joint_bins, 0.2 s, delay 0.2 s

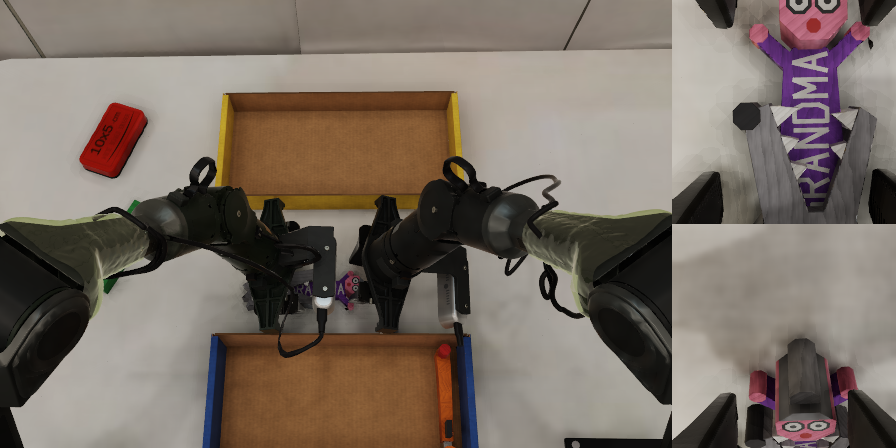R joints 36 114 -59 37 32 96, 270 -24 37, 1 42 -91, -100 2 0, 45. L joints -33 116 -58 -32 31 84, 271 59 23, 1 -31 -95, -100 -1 -1, 65. Camera -9 -11 857, 40 2 -92, 0 -100 -2

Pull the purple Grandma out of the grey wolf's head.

128 128 128 128 128 128 112 128 128 128 128 128 128 167
